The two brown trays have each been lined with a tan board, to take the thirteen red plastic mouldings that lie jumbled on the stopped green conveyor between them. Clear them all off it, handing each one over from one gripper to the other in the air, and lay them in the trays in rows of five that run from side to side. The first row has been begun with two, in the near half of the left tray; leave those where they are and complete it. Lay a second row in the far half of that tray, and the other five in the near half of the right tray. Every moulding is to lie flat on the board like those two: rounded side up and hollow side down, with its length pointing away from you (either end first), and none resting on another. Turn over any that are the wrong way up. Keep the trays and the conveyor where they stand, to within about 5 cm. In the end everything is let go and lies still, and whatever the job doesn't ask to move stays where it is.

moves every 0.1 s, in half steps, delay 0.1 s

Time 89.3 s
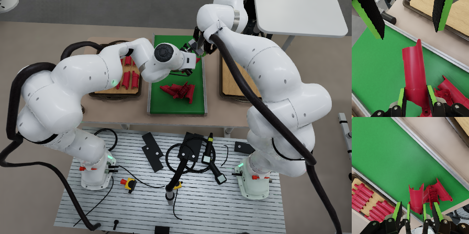C565 R529711430475597500565517426057e578641314 L512730420526586544565519427039e410638321

hold
hold
hold
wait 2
R496516500
R492532500
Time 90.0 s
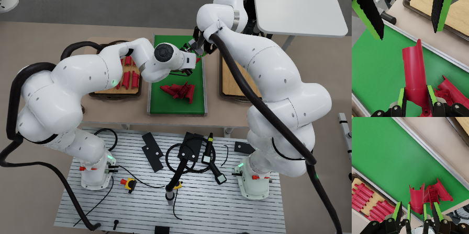C565 R528712430474597500565517426057e578641314 L512730420526586544565519427039e410638321

R488554503502498498500
R488562503
R488554503
R492542502
R496524502
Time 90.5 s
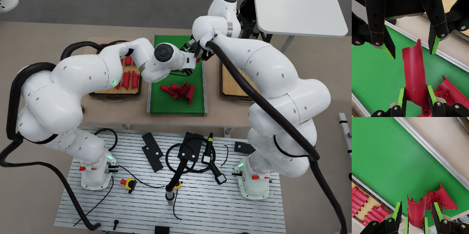C565 R525724430475597500566517427057e579641317 L512730420526586544565519427039e410638321

R498516500
R500508500500500500460
R500502500500500500460
R502502500500500500460
R502502500500500498460
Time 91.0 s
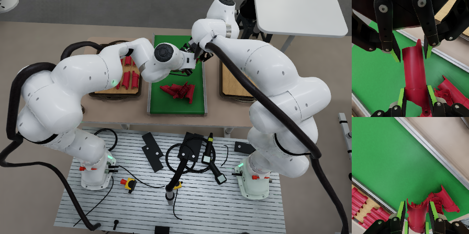C565 R525727431475597500566518427041e580641318 L512730420526586544565519427039e410638321

R500502500500500498464
R500502500500500498465
R502502500500500500465 L500500500500500500518
L500500500500502500518
R512498507 L498490494500502500518
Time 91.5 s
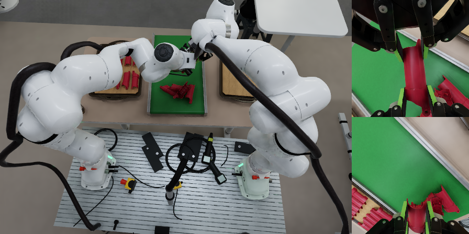C565 R525727431475597500566517427035e580641319 L512730420526586544565519426042e410638321

R521494517 L493480488500500498512
R535502518498494498490 L489470480498498500500
R541512514496488496490 L487470477496498504500
R564534507492474494490 L499488476487492513500
R582548504490464492490 L509508476479486519500
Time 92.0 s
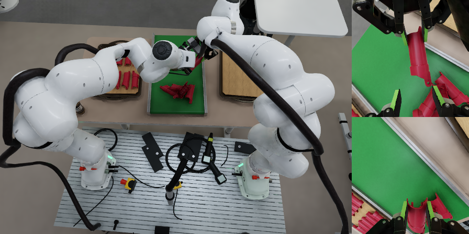C565 R533729434478597497571514431035e586640324 L510724417524587543566518427057e409638318

R606566503486454493490 L525532475469480531500
R612572505484448493490 L531544477466476540500
R616574501482448493490 L537552476464470546500
R614572503482448495490e579536574 L539552480466470546500
R596558500484456497490e546532554 L533546482472474543500
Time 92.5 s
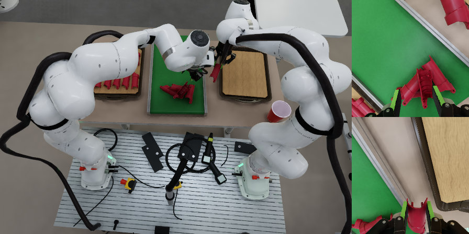C565 R558745434488597479593503463035e608643341 L515733409493598521573519435057e418642334

R576548501484464497490 L529538487478478537500
R552528502490476498490 L520520493487486527500
R534520502492486500490 L512512495493492516500
R514504501498494500490 L504504502500496506500
R502498498
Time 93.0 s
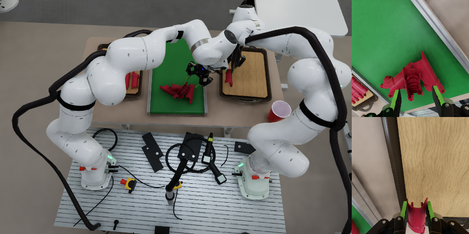C565 R577757434497594466600500491035e618650352 L521742405463593499577530443057e438659354

hold
hold
hold
hold
hold
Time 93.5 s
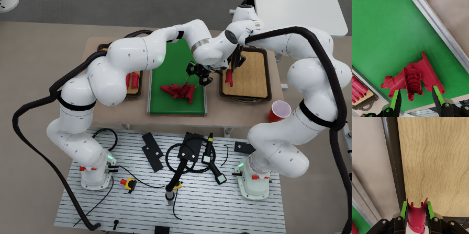C565 R577757434497594465600500491035e618651352 L521742405463593500577530443057e438660354

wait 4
R500510498 L494510502
R498520496502500498490 L488522505502502502500
R496534498 L482538507
R496540500 L480544507502502502500
R498536504 L482538507
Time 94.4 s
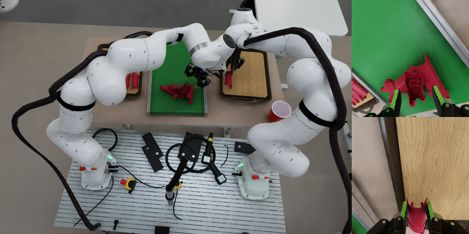C565 R576760433498594466600498491035e618650352 L519746406462592501576532443057e438659354

R500530506 L488530505
R500518504 L494516502
R498512502 L496510502
R498506502 L498504500500500500460
R500504502 L498500500500500500460
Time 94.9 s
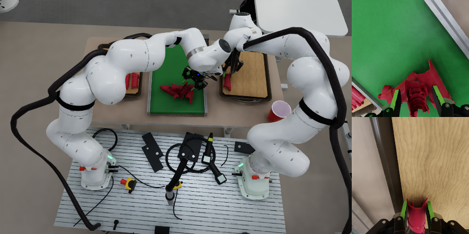C565 R576766433498594466600498491035e619653354 L516753407461592502575533443056e437659355

R500502502502500500514 L500500500500500500460
R500502502502500500507 L500500500500500500460
R500502502502500500507 L500500500500500500463
L500500500500500500463
R500486502 L502486500500500500463
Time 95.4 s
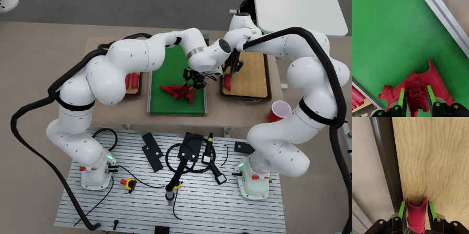C565 R576767433498594466600498491042e619652354 L516753407461592502575533443037e437659355

R498472500 L504474500
R494450500498498504515 L504452500498500496490
R490440498498498510515 L504440500496500492490
R470434499499492530513e495482474 L497434514493500470490
R452432498498486546500 L489434527488500453490
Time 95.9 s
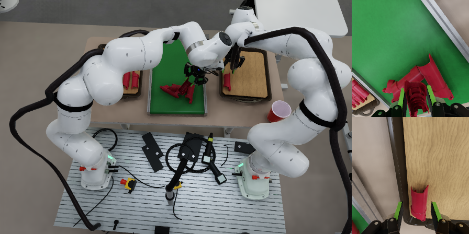C565 R574757433493594467600504493055e619650351 L518743408467594501577528443037e434656352

R432432499501484562500 L478442539485500437490
R426430501503482572500 L478450537483500435490
R422436502507482576500 L488458535485500431490
R422440502509484574500e560524507 L486458535485502431490
R416442502513486573500e561532511 L484456537485502429490
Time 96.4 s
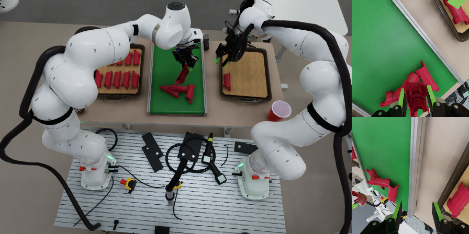C565 R559741434452580465584553507057e627651348 L515730418516598490580481443037e416644343

R420440502515488573500 L484456537485502431490
R422440504517492575500 L486456539485500431490
R424440503517494575500 L486454539487500431490
R422442504519498573500 L486450539487502429490
R420440504521502571500 L486450543487500429490
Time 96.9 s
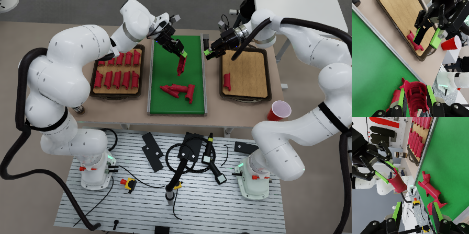C565 R538725434414539467531592525057e645664353 L510718429570568479552431449037e408641339

R430448505519506563500e542584536 L488456541487500435490
R442456503516506553500e530580535 L490458535489500442490
R462468504512504536500 L497468522494502462490
R474478505507504522500 L497478516497500476490
R490492504502502510500 L500488506500500490490
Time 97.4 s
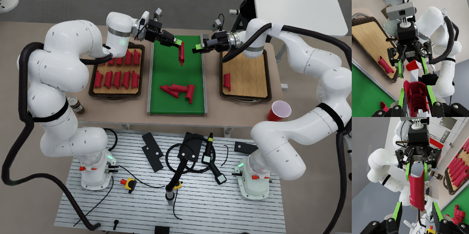C565 R522713434404496472485591539057e656684361 L506708438594522475510410457037e403645351

R498494502 L502490500
hold
L502496500
hold
hold
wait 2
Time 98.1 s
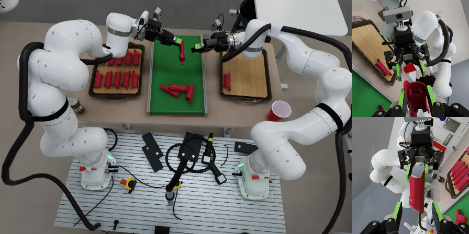C565 R521712435404492472481589540057e656687363 L506707439595518475506410458037e402645352

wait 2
R490500496
R480500491500498500500
R457500484502496498500
R443502481502494498500
R443500483
R455500488
R472498493
